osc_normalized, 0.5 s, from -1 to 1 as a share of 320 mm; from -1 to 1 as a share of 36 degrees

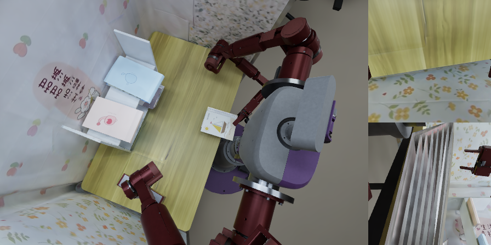R 75 -117 17, 38 92 0, 1 -1 100, 92. L 344 333 210, -5 12 -99, -99 12 6, 92. Camera 243 190 1043, 8 -21 -97, -93 -36 0

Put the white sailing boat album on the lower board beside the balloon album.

[0.000, 0.000, 0.000, 0.000, 0.000, 0.000, 0.70, 0.000, 0.000, 0.000, 0.000, 0.000, 0.000, -1.00]
